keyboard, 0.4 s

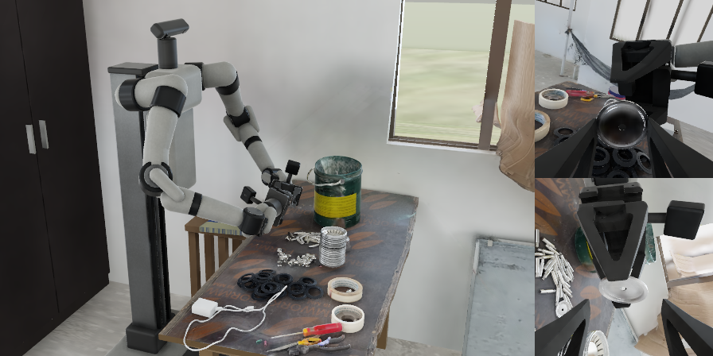R 53 709 1730, 39 14 91, 33 -94 1, 56. L 56 716 1761, -4 -11 -99, -96 -26 7, 40. Camera 924, 0 34 94, 100 0 0

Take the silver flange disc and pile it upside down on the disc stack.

R> a19 f14 s25 k11 j3 z2 L> d21 f5 w21 i15 e3 l4 x4
